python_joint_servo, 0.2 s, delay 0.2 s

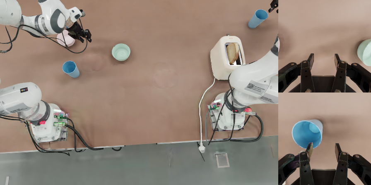R joints -26 30 -12 -96 13 121 -42, 547 -892 146, -2 11 -99, 1 -99 -11, 49. L joints 15 15 -38 -139 -14 155 2, 451 297 89, -4 -27 -96, -18 -94 27, 50. Camera -220 -9 1079, 29 -1 -96, -6 -100 -1
right.servo_j([-0.454, 0.528, -0.202, -1.675, 0.227, 2.116, -0.733])
right.gripper.move(0.049)
left.servo_j([0.267, 0.263, -0.669, -2.430, -0.238, 2.712, 0.043])
left.gripper.move(0.050)

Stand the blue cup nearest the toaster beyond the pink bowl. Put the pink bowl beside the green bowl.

right.servo_j([-0.474, 0.552, -0.191, -1.631, 0.269, 2.075, -0.760])
left.servo_j([0.373, 0.276, -0.622, -2.350, -0.237, 2.562, 0.281])
